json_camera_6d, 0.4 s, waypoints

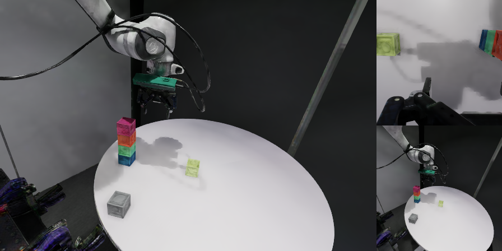R -125 -37 754, -14 87 47, -98 -18 5, 88. Camera 573, 13 -88 -46
{"arm": {"position": [-0.125, -0.037, 0.754], "rotation": [-0.128, 0.455, -0.881, -0.982, -0.184, 0.048], "gripper": 0.088}}

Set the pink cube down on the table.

{"arm": {"position": [-0.236, -0.044, 0.729], "rotation": [-0.147, 0.439, -0.887, -0.980, -0.184, 0.071], "gripper": 0.088}}
